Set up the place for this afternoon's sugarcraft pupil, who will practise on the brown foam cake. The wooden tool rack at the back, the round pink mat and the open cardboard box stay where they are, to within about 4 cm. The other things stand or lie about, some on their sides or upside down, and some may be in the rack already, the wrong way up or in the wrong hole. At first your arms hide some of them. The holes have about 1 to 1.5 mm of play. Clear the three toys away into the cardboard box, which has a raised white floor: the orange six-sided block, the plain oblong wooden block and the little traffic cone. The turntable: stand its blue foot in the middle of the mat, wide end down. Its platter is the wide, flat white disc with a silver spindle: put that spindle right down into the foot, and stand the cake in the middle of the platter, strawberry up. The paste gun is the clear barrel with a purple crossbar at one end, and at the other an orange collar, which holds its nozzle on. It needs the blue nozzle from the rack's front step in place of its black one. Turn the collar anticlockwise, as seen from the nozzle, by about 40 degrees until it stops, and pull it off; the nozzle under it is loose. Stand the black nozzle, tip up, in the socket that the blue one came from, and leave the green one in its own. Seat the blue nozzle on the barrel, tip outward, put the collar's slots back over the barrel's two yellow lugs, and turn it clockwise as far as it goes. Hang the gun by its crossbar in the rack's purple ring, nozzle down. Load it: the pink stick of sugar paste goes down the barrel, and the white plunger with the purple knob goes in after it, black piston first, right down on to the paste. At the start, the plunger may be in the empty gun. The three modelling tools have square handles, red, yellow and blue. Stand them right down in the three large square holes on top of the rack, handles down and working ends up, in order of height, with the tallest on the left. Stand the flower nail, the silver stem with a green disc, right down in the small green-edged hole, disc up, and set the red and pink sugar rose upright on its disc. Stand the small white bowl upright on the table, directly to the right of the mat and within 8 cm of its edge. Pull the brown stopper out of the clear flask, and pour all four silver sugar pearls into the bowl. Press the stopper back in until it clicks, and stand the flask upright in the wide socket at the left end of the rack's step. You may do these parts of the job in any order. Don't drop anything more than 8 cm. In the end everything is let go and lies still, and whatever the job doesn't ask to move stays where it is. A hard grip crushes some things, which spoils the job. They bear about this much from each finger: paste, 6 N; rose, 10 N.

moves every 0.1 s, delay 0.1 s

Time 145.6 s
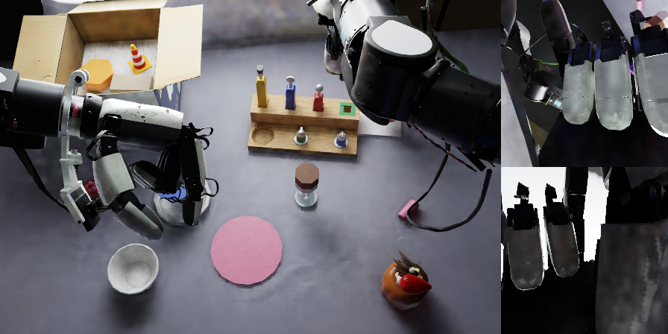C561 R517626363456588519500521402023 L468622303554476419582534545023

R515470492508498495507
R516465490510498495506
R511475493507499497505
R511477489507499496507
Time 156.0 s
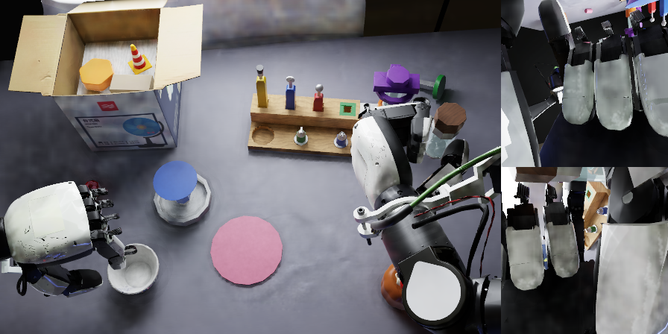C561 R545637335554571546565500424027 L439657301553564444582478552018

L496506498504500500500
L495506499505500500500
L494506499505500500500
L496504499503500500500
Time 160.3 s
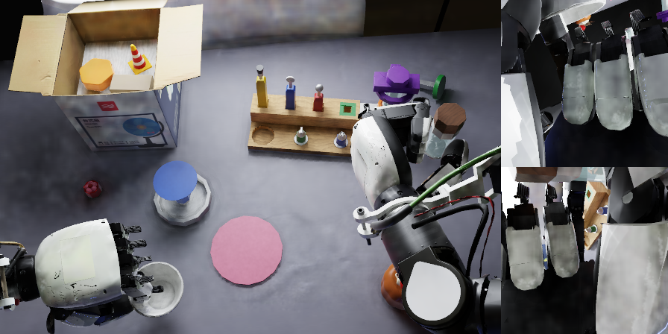C561 R545637335553571546565500424026 L451659291547569444588472539001

L524495490499506499500
L524497497500507499500
L530499501500509500500
L538498503501510499500
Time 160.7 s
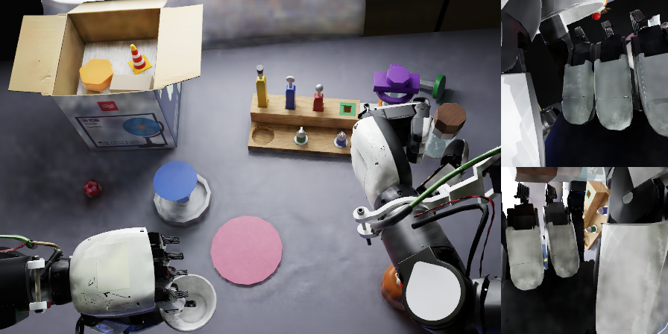C561 R545637335553571546565500424026 L462657287541568439591471529001

L526499502501506499500
L524502506501506499500
L528504511500508499500
L535504517501509499500
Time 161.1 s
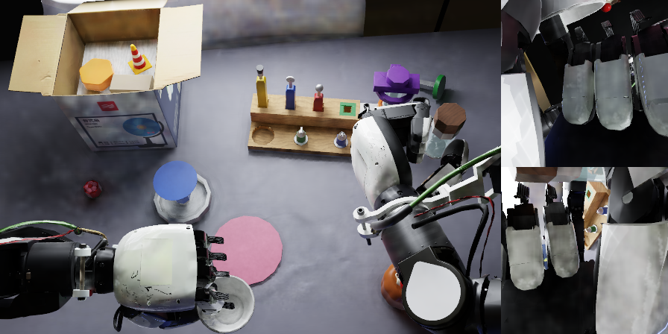C561 R545637335553571546565500424026 L473656288535567434593470519001

L524503513501506499500
L522505517501505499500
L523506521501507500500
L529507527502508499500
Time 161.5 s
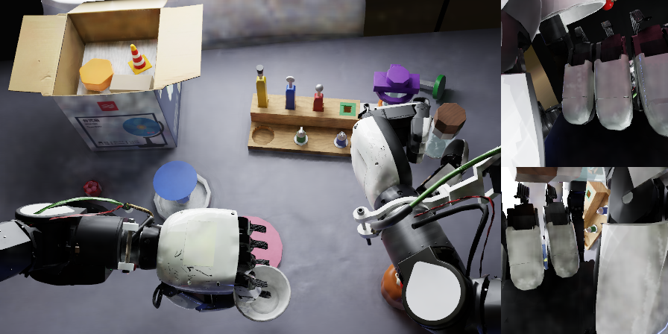C561 R545637335553571546565500424026 L483658292529566431594469510001

L521505518501505499500
L518506519501504499500
L516506520500504500500
L517507524501504500500
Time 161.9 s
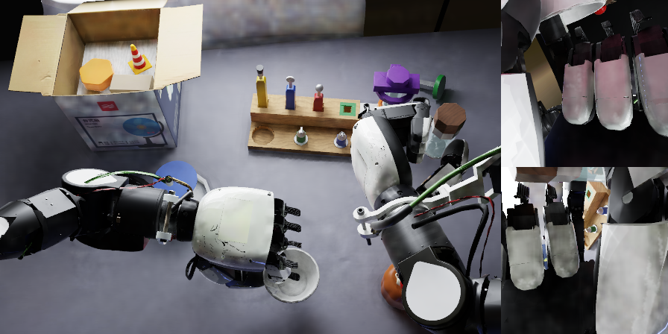C561 R545637335553571546565500424026 L492660299524566429595467501001

L515506519501504499500
L511505515501503499500
L507504511
L505505509
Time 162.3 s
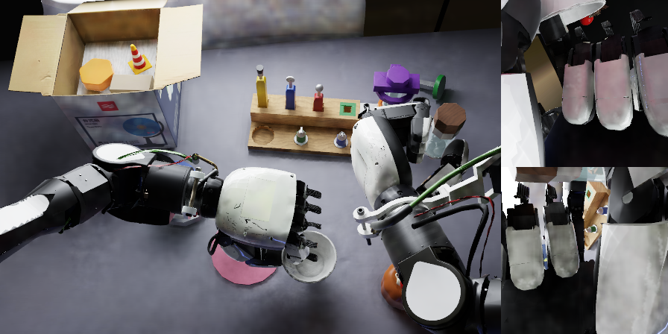C561 R545637335553571546565500424026 L497662305521566428594467496001

L503506507500501500500
L503507505
L503507505
L503507505
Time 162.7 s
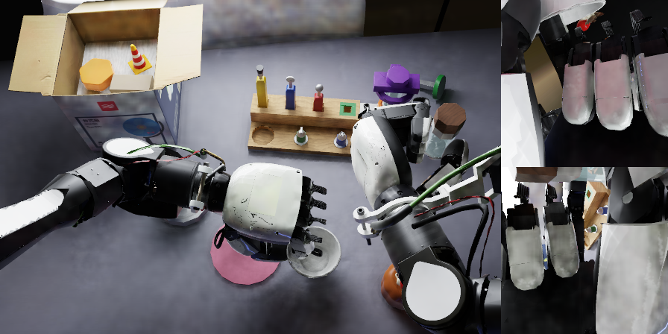C561 R545637335553571546565500424026 L499663307520566428594466495001

L503507505500501500500
L501505503
L500503502
hold
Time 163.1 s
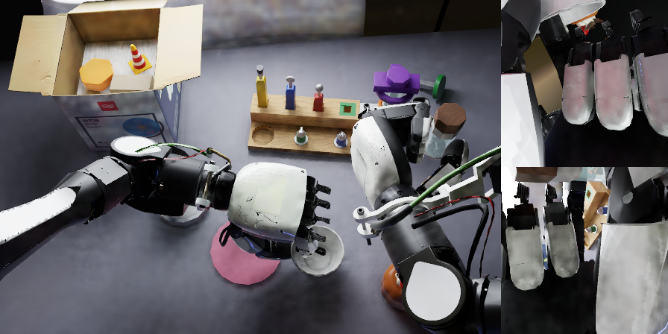C561 R545637335553571546565500424026 L500665308519566428594466494001

hold
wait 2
L501502501501500501500
L503504502502500502500
L501505501
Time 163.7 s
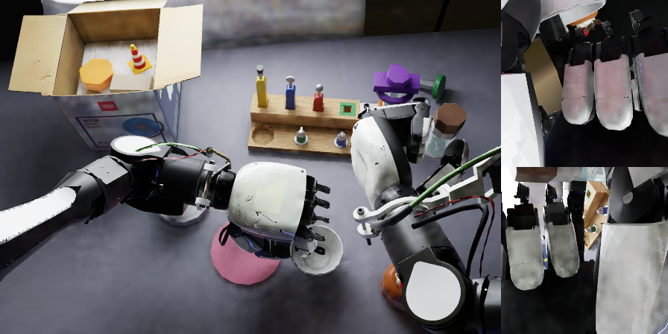C561 R545637335553571546565500424026 L500666308519567428594467494001

L500503500
hold
hold
hold
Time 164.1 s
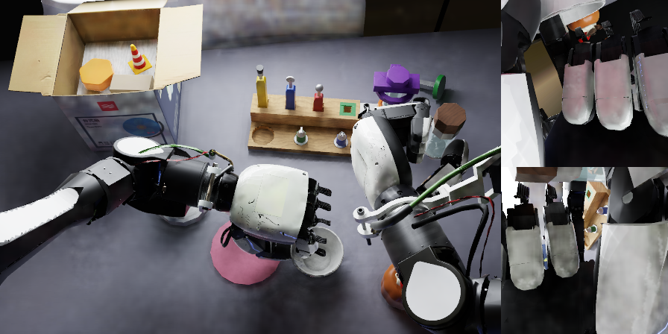C561 R545637335553571546565500424026 L500667308518568429595468493001

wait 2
L500500501500500500519
L500500501500500500519
L500500500500500500513
L500501500500500501509
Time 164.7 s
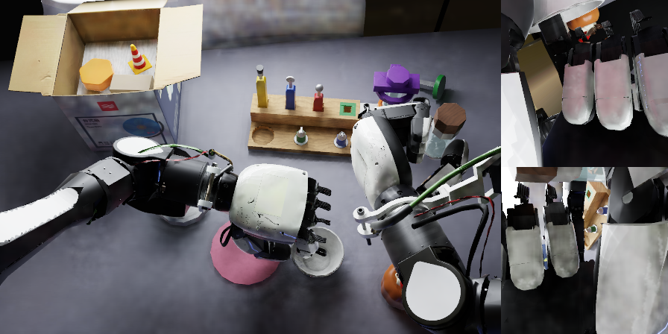C561 R545637335553571546565500424026 L500667308518568429594468493009

L500501500500500501507
L500500500500500500505
L500500500500500500505
hold
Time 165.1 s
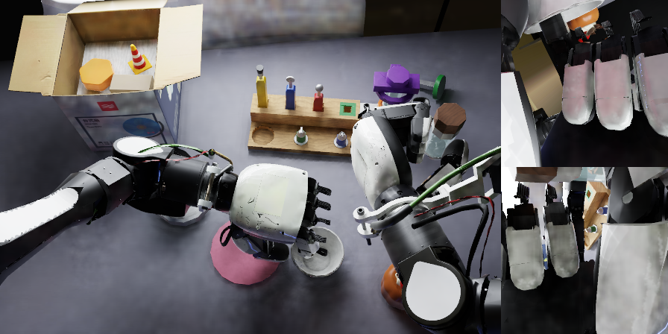C561 R545637335553571546565500424026 L500667309518568429594468493012

L497491497
L493481495
L489469496
L485464501
L487471503
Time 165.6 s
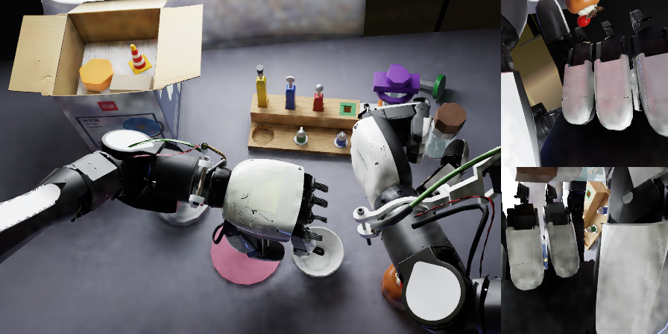C561 R545637335553571546565500424026 L498659307518567428594468493013

R488502494502496499500 L483475506
R475504489503491498500 L477477508
R466509484503489497500 L474476511
R464511483502488497500 L470477514
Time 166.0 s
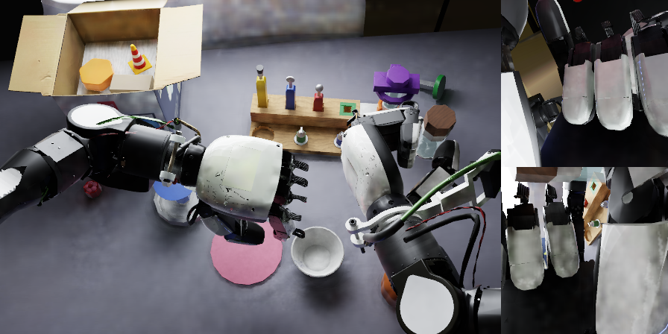C561 R540636333552568552569502428026 L491649309517567428594468493013

R464510483503489498500 L466480517
R466509484503489498500 L466482516
R465509484503489497500 L466483517
R465510484503489497500 L466484517
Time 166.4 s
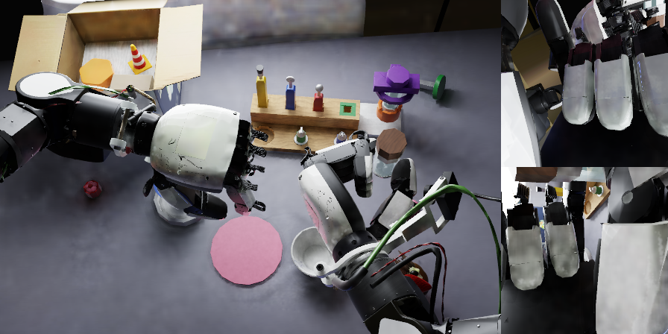C561 R527639328546562563580503440026 L480641315518567428594467493013

R465510484503489498500 L465485517
R465510484503489498500 L484478511501501502507
R466509485503489497500 L504471505501503505507
R466509485503489497500 L518465502502504504506
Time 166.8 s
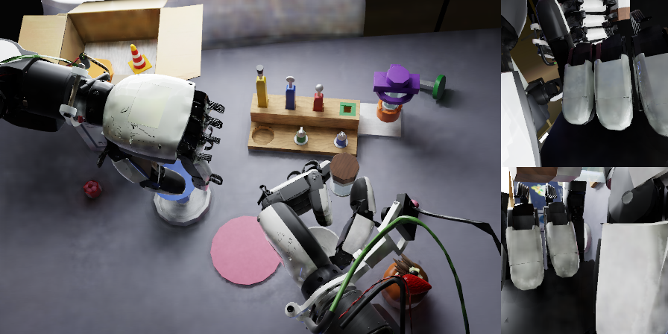C561 R513641323538557573588502453026 L470634320515568428595471493014

R465509485503489497500 L525468500502506505516
R464509484503489497500 L527472500502506507516
R466509485503489498500 L528475500503506508513
R479506490501493499500 L534488500503508509522
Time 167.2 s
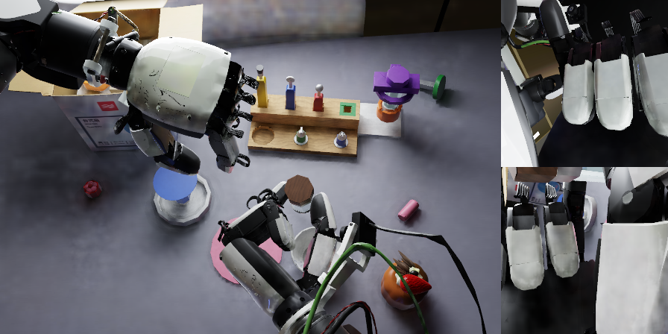C561 R500643318528551581594501466026 L478622320505569428597479486024

R493505496 L536500500502509510519
L534506499501508509515
L525510500501505507510
L517512500501503505507
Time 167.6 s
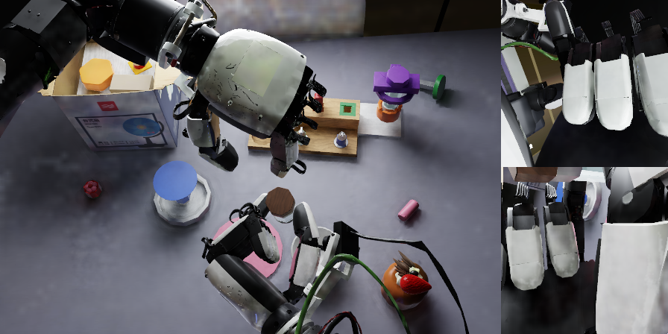C561 R497645316525551582596500471026 L491621319488571430597491475038

L510514501501502504505
L508512500501502503505
L507510501500502503505
L507508501
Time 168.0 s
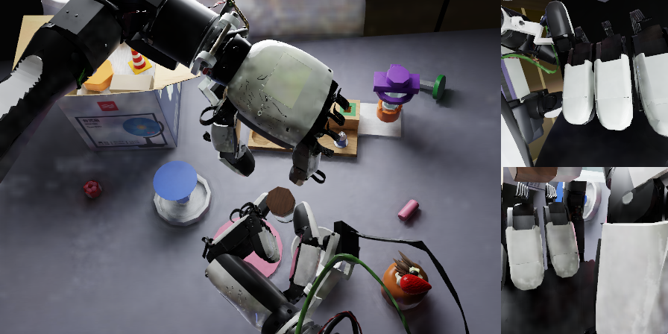C561 R497645316525551582596500471026 L495626319483571431596497473040

L506507500500501502500
L504507500501501502500
L504507500
L505506500500501502500
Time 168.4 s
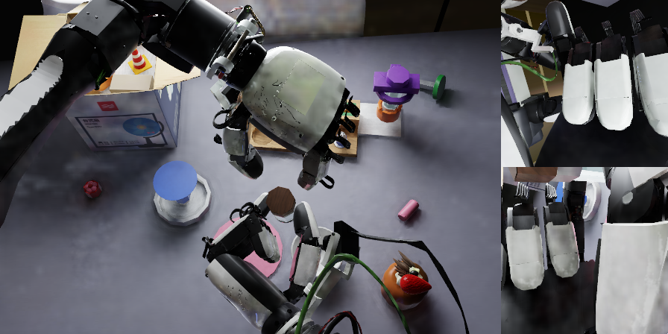C561 R497645316525551582596500470026 L497628319480571432596499471041

L503504500
L501502500
hold
hold
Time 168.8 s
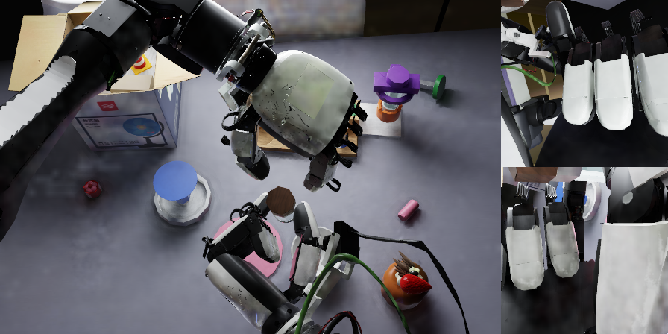C561 R497645316525551582596500470026 L499629319479571432595500470041

hold
L497504495
L496507491
L496508489
L497504493
L499503495
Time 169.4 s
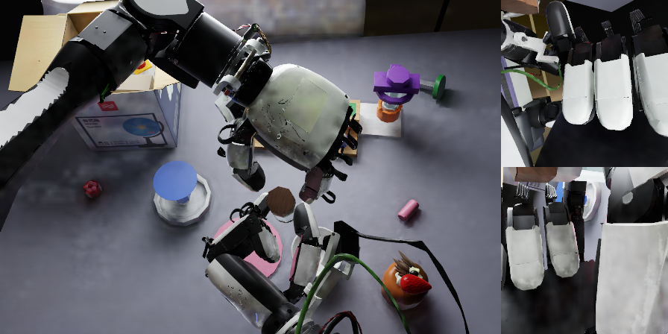C561 R497645316525551582596500470026 L497632316478570432595501470041

L499504495
L499506494
L498506494
L499504495
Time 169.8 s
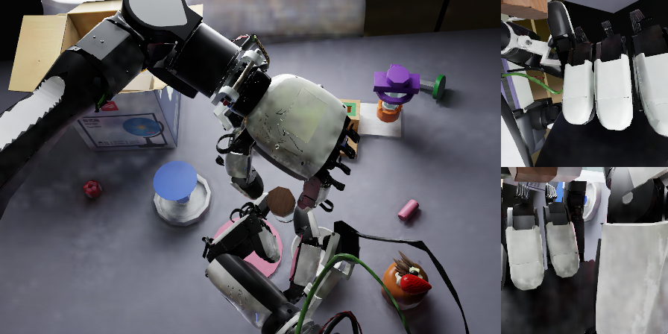C561 R497645316525551582596500470026 L497634314478570432595501470041

L499502496
L500502497500500499500
L500502498500500499476
L500501499500500499476
